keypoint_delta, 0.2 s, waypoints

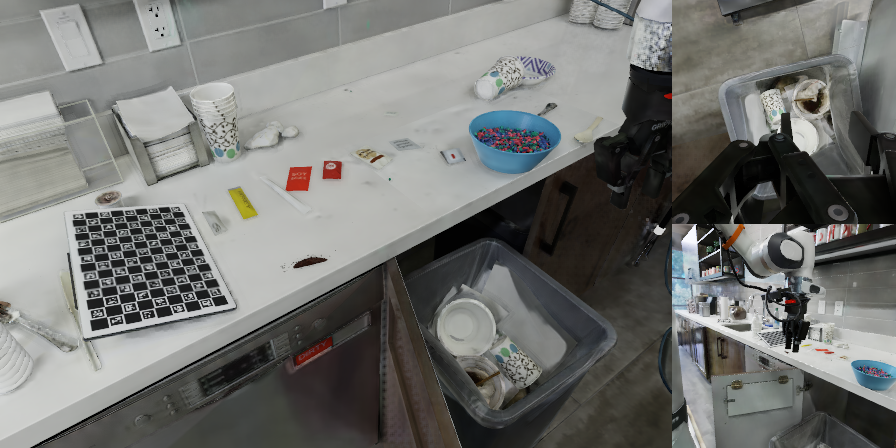R 367 363 456, 10 99 -9, -95 7 -30, 47. Camera 525, -3 65 76, 100 5 0

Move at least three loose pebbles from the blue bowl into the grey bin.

R497503552495500506506499500
